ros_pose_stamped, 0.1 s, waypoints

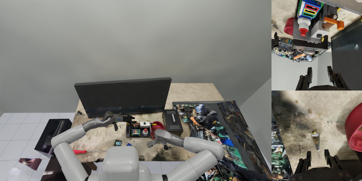R 293 -320 67, 5 -34 -94, 99 13 1, 32. L 460 -46 220, 24 -78 -58, 92 37 -12, 37. Camera -82 -40 1149, 70 -2 -72, -2 -100 1
right_pose: {position: {x: 0.2930, y: -0.3199, z: 0.0671}, orientation: {x: 0.649, y: 0.741, z: -0.113, w: 0.133}}
right_gripper: {position: 0.0320}
left_pose: {position: {x: 0.4602, y: -0.0464, z: 0.2205}, orientation: {x: 0.475, y: 0.752, z: -0.298, w: 0.347}}
left_gripper: {position: 0.0368}

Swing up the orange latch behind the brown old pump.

right_pose: {position: {x: 0.2939, y: -0.3202, z: 0.0681}, orientation: {x: 0.648, y: 0.741, z: -0.114, w: 0.132}}
right_gripper: {position: 0.0324}
left_pose: {position: {x: 0.4522, y: -0.0314, z: 0.2133}, orientation: {x: 0.450, y: 0.767, z: -0.301, w: 0.346}}
left_gripper: {position: 0.0378}
